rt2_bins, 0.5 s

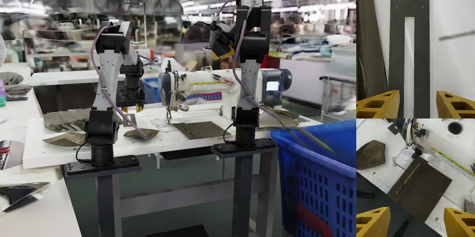R 202 -229 295, 54 38 -75, 57 -82 0, 50. L 484 33 51, 49 -7 -87, -18 -98 -2, 33. Camera -964 352 418, 91 -33 -27, -34 -94 0

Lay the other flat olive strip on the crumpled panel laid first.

0 128 128 128 128 128 128 118 136 122 122 128 128 128 163
